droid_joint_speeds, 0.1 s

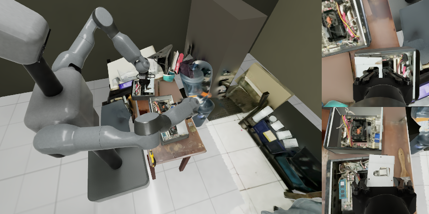R joints 35 75 -100 55 61 -22 -54, 612 -23 90, -1 28 -96, 100 -2 -1, 74. L joints -65 -53 135 -101 -32 15 40, 430 351 97, 3 13 -99, -95 30 1, 11. Camera 325 -527 1024, 16 57 -81, 96 -27 0

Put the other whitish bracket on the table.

[0.07, -0.23, 0.07, 0.33, 0.30, -0.69, 0.40, 0.36, -0.03, -0.10, 0.06, 0.19, 0.43, -0.63, 0.04, 1.00]
